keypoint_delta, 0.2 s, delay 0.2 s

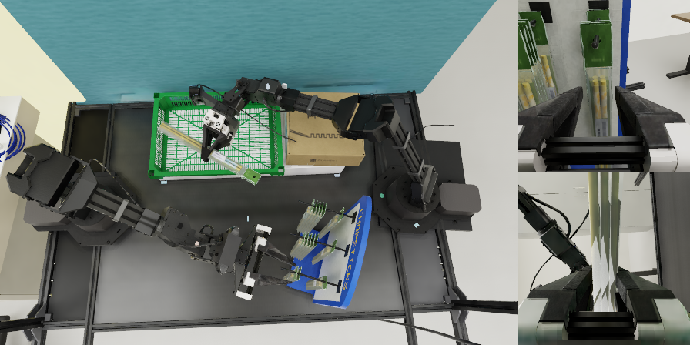R -131 800 320, -48 13 -87, 7 99 11, 15. L 64 762 42, 96 0 -29, -29 1 -96, 31. Camera 1032, 0 95 33, 100 0 0

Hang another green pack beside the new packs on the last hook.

R500500500500504500500495500 L476493512495514485505512518
